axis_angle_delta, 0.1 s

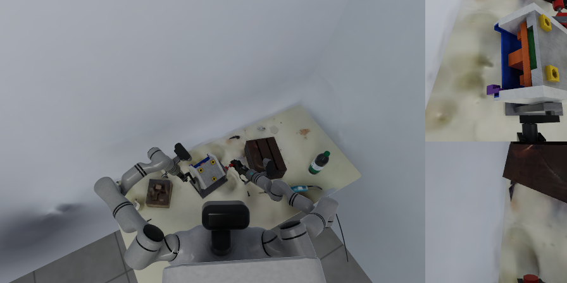R 464 -111 115, 71 50 -50, -41 -29 -87, 19. L 383 153 147, 17 -24 -95, -82 -58 0, 18. Camera -146 48 1287, 54 -4 -84, -4 -100 2

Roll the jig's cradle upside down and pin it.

right position: 0.0 0.0 0.0; gripper: 0.0
left position: 0.5 0.4 -1.1; rotation: -0.09 -0.09 0.99 0.3; gripper: 0.0
